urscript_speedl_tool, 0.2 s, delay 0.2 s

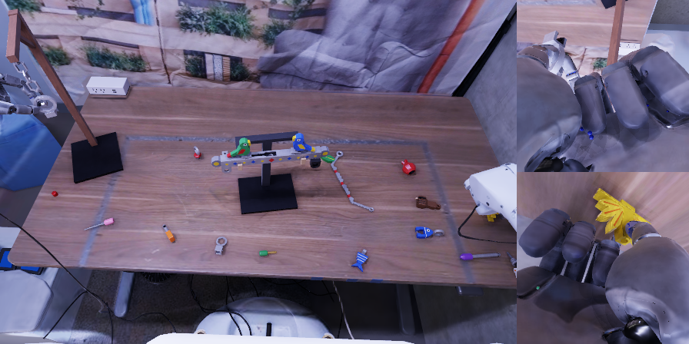R 682 831 490, 6 97 25, -98 1 20, 12, tips -45 -154 236, -44 -174 236, -19 -135 143, 4 -133 146, 21 -137 140. L -516 547 579, 45 88 14, -40 7 91, 6, tips -74 159 212, -75 173 214, -35 141 113, -14 141 110, 7 145 107. Camera 881, 0 81 58, 100 0 0

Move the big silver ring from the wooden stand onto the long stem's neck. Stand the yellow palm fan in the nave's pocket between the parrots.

speedl(in_tool([0.000, 0.000, 0.000, 0.01, -0.01, -0.01]), a=5) # right
rq_move(255) # right
set_thumb([0.000, 0.000, 0.000]) # right
set_index([0.000, 0.000, 0.000]) # right
set_middle([0.000, 0.000, 0.000]) # right
set_ring([0.000, 0.000, 0.000]) # right
set_little([0.000, 0.000, 0.000]) # right
speedl(in_tool([0.001, -0.001, -0.001, 0.00, 0.00, 0.00]), a=5) # left
rq_move(255) # left
set_thumb([0.000, 0.000, 0.000]) # left
set_index([0.000, 0.000, 0.000]) # left
set_middle([0.000, 0.000, 0.000]) # left
set_ring([0.000, 0.000, 0.000]) # left
set_little([0.000, 0.000, 0.000]) # left
